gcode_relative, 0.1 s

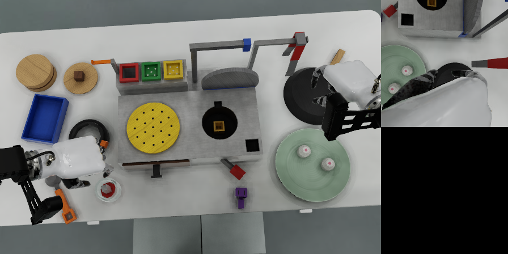R 435 -264 159, 12 37 -92, 99 1 13, 23, tips -1 126 192, 0 170 211, -15 120 159, -37 126 154, -58 132 150. L 283 222 96, -24 -7 -97, 41 -91 -4, 31, tips 5 103 200, 7 168 213, 18 115 159, 40 119 155, 62 123 151. Camera 150 -4 866, 30 1 -95, -5 -100 -3

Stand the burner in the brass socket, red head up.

T1 G91 G1 X-10.3 Y-17.6 Z11.8 A-2.7 B0.7 C2.0 S29.7
T2 G91 G1 X-1.1 Y-0.5 Z-0.6 A0.1 B0.2 C-0.1 S28.3
